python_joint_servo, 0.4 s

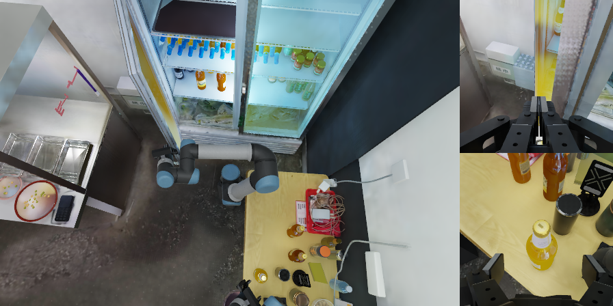R joints -134 -124 117 -74 -124 106, -99 -230 295, 55 15 -82, 26 -97 0, 75. L joints 32 -114 107 -100 -144 69, -320 589 436, 7 82 -56, 100 -8 1, 1. Camera -157 -30 1695, 12 35 -93, 95 -32 0
right.servo_j([-2.333, -2.163, 2.037, -1.292, -2.166, 1.844])
right.gripper.move(0.075)
left.servo_j([0.554, -1.994, 1.869, -1.738, -2.515, 1.207])
left.gripper.move(0.001)

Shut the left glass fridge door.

left.servo_j([0.513, -2.081, 1.896, -1.629, -2.516, 1.270])
left.gripper.move(0.000)
